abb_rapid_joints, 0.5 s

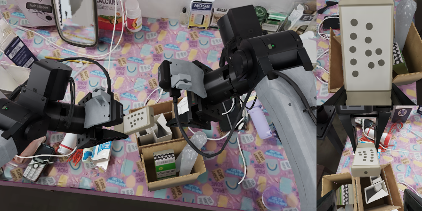R joints 23 105 110 -84 -47 -75, 291 -25 270, -16 72 -67, 98 21 0, 72. L joints -17 74 54 -35 44 46, 263 77 187, 18 -78 -59, -97 -23 0, 42. Camera 57 -34 811, 39 6 -92, 14 -99 0
T_ROB_R: MoveAbsJ [22.9,105.5,110.2,-83.5,-46.6,-74.7], vmax, fine, tool0;
T_ROB_R: g_MoveTo 71.8;
T_ROB_L: MoveAbsJ [-17.0,74.5,54.4,-35.4,43.9,45.7], vmax, fine, tool0;
T_ROB_L: g_MoveTo 41.5;

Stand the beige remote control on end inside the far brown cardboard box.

T_ROB_R: g_MoveTo 70.9;
T_ROB_L: MoveAbsJ [-16.9,72.6,53.4,-33.2,44.5,44.3], vmax, fine, tool0;
T_ROB_L: g_MoveTo 0.0;
